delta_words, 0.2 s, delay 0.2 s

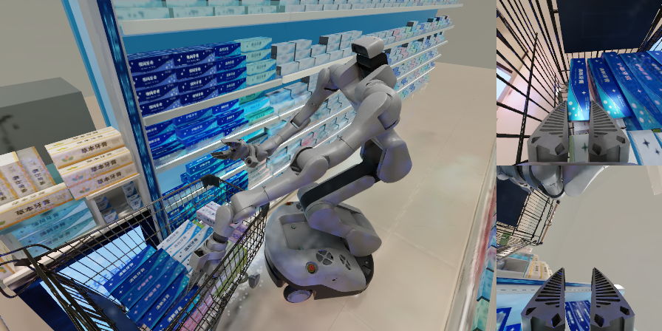R -120 500 855, -53 -49 -69, 61 -79 8, 66. L -194 897 458, -38 82 -43, -75 0 66, 54. Base. Camera 1527, 0 56 83, 100 0 0

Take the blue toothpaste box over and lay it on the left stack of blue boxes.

R right 0 open 1 L right 2 up 18 near 1 tipnear 1 close 17 B500500500
